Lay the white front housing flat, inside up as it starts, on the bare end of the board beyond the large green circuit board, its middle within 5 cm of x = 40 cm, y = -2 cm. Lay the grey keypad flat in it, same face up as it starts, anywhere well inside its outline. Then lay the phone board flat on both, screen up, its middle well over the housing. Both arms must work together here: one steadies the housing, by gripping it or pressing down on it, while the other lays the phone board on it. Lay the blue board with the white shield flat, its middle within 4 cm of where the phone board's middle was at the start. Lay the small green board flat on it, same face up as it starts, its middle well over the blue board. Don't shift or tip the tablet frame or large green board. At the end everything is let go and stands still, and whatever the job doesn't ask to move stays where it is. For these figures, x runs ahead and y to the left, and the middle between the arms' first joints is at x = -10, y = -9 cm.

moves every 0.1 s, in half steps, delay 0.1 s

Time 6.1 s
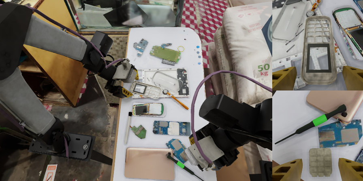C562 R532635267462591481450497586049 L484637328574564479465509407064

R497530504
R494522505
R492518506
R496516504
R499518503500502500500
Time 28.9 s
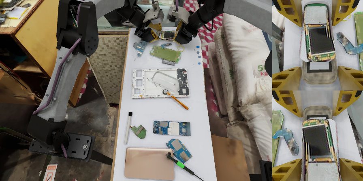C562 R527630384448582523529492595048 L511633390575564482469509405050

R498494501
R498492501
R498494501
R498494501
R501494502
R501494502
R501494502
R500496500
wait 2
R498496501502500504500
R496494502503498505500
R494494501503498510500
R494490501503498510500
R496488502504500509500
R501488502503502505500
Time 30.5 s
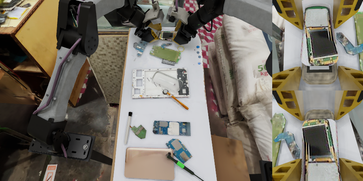C562 R525630384445580523528492596048 L511633390575564482469509405050

R503488501
R504490503
R504490503
R504490503
R504490503
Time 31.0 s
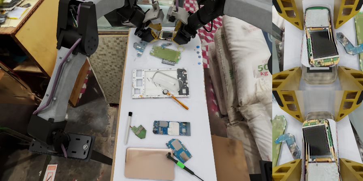C562 R525630384444579523528492596048 L511633390575564482469509405050

R503494501
hold
hold
R500504500
R500504500
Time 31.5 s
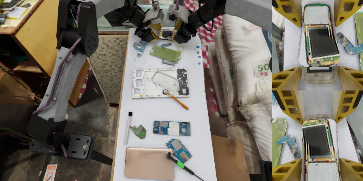C562 R525628384443579524529491595048 L511633390575564482469509405050

R500504500
R502504499
R500504500
R500504500
R500504500
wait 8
R500512500
R501520502
R503520501
R500520500
R500522500498498501515
R502522499498498501515
R502522499497500499510
R502522499
R504524498
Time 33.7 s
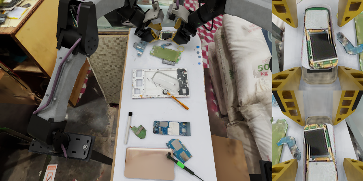C562 R524628384443578525529491595062 L511633390575564482469509405050

R504524498
R504508498499500498500
R502488499503500501500
R501460502508500503500
R500432504512500505500
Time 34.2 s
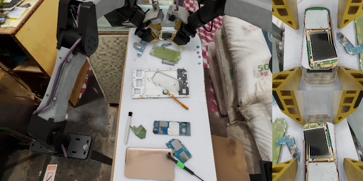C562 R524630384443578524529491595062 L511633390575564482469509405050

R503408501516500505500 L500500500500500500514
R506388495519500506500 L500500500500500500513
R515380472517500507500 L502496499501500497509
R523380457516500505500 L500498496
R519396432514498502500 L500480496502500499500
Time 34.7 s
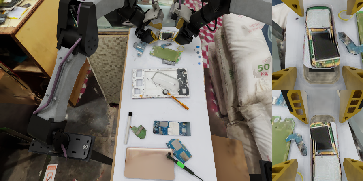C562 R526624380443578525529491595062 L511633390576563483470510405063

R512410418513496498500 L503462496506500499500
R494436404510494493494 L504436500513500498500
R478456395508494489494 L504410504519500497500
R459478370507492483500 L500394500521500496500
R455492353505492479500 L496376496521502494500
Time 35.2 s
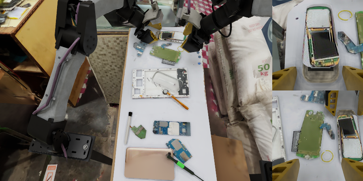C562 R528617360445581522525491596057 L510634390575563483471510405063

R457494344504494476500 L483362475520502490500
R458492346505496475500 L472350463521504487500
R462492349505498475500 L460354435523508488500
R466498349504500476500 L455362424528512488500
R470504347503502474500 L448394401529518495487
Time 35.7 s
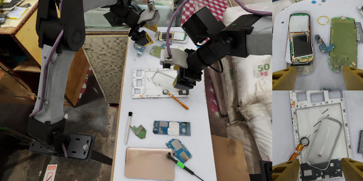C562 R517623325457589512512493599057 L504626378572567481469507405063

R472508346501504475500 L448422387530524498487
R477506361501506475500 L440446358531530504492
R486504379500506478500 L435460336533536508500
R499514422503510483500 L433466319534540510500
R509530455504510487500 L436470315534542510500
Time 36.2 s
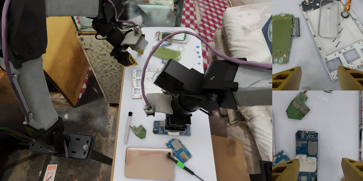C562 R508628293469595506504495600057 L488625347561575474454506411050

R515538486504510491500 L437478321534540510500
R511538504506508495500 L436486328532538511500
R504526512508508498500 L441490348530534510500
R501512511508506498500 L449492362526530507500
R501498511506504499500 L459492391521524505500
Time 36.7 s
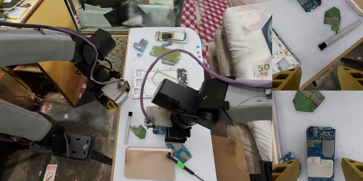C562 R510635288474596506507496600057 L472628306541586470431507428050

R500494509506504499500 L466492405516518505500
R504496507506502499500 L479488437510508502500
R504496507505502497500 L489486456506502499500
R503496505505502497500 L499482480504496496500
R504496503 L505480493503496492500
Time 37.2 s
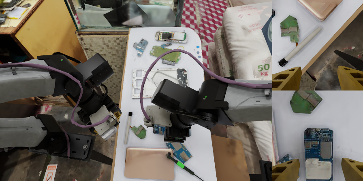C562 R510635289474596508508494600057 L465631289530591472422506438050

R503496501 L510476497502496490500
R501496497 L513476498501498488500
R501496497 L513476498501498488500
R500496496 L513476498501498488500
R499496498 L513476498501498488500
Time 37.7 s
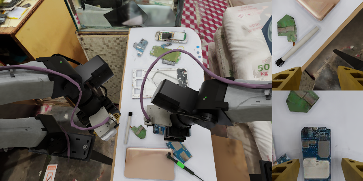C562 R510635290475596509509493599057 L464631289529592473422506437050

R499496498 L513482498500498491500
R497494499 L511486499498500492500
R497494499 L511490499
R496494500 L509492500
R496494502 L507494501
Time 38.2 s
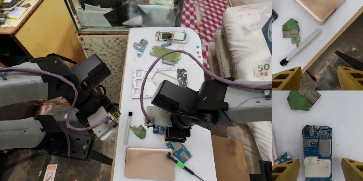C562 R511635289476597509508493599057 L465629289533590473423509437050

R496494502 L504498503
R496494502
R496494502
R496494502
R496494502
R496496502
R499496503
R498496501
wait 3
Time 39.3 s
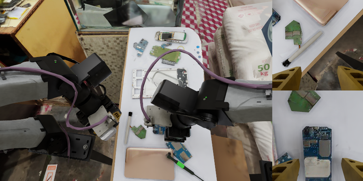C562 R510635289475596509508493599057 L466628289534590473423510437050

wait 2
R499510498
R497520495
R497520495
R500520496
R504522496
R507522496
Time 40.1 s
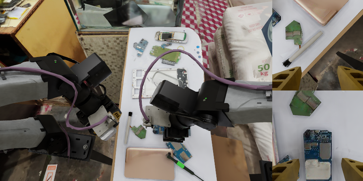C562 R509634289473596510508492599057 L466628289534590473423510437050

R507522496
R507522496
R509522496
R509522496
R507518496
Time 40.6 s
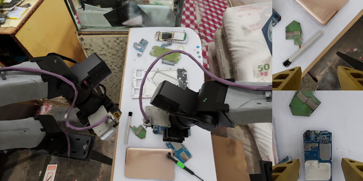C562 R509635289473596510508492599057 L466628289534590473423510437050

R505514497
R504506498
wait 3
R500508500
R500516500
R500518500
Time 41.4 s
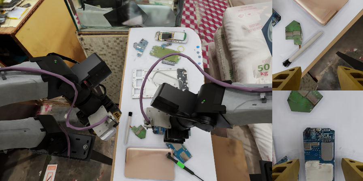C562 R510637289474596509508493599057 L466628289534590473423510437050

R501518502
R501514502
R501512502
R503512501499500498500
R503512501
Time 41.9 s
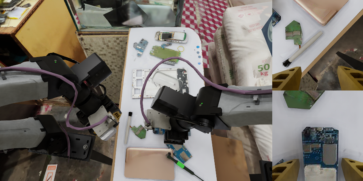C562 R510640289475596509508493599057 L466628289534590473423510437050

R504514500
R504516500497500495500
R504516500
R504516500
R504516500497500495483
R504516500497500495483
R506516499497500495491
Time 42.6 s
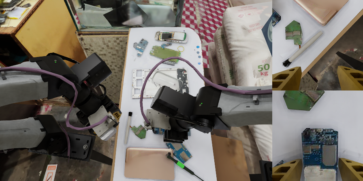C562 R510640289474596509508493599047 L466628289534590473423510437050

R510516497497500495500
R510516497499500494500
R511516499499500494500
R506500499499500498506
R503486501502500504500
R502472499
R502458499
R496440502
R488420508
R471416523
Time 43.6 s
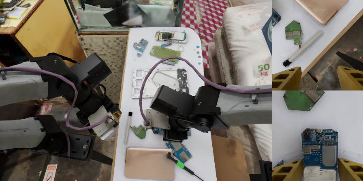C562 R510640289476597508508494599045 L466628289534590473423510437050

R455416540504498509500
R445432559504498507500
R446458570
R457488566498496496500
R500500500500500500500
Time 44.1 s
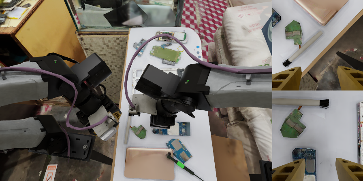C562 R499630298473596511509491599041 L466628289534590473423510437050

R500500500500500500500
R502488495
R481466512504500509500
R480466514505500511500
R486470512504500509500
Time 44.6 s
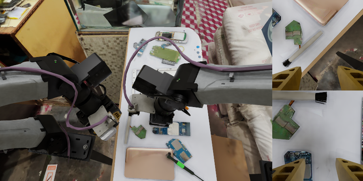C562 R500634299478597509509493599041 L466628289534590473423510437050

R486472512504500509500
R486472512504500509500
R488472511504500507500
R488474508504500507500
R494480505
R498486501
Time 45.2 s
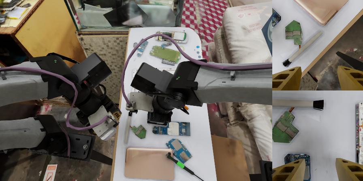C562 R499633300475596510509492599041 L466628289534590473423510437050

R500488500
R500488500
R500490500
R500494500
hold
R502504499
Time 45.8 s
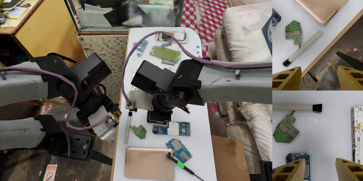C562 R498630300474596511509491599041 L466628289534590473423510437050

R502504499
R504492496499500498515
R507480492499500498515
R523478475499500498508
R539476458
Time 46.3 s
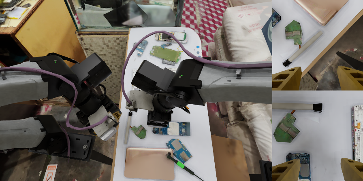C562 R499630300474596511509491599055 L466628289534590473423510437050

R556488443
R561504434496502497500
R545522446
R531534464
R514542484
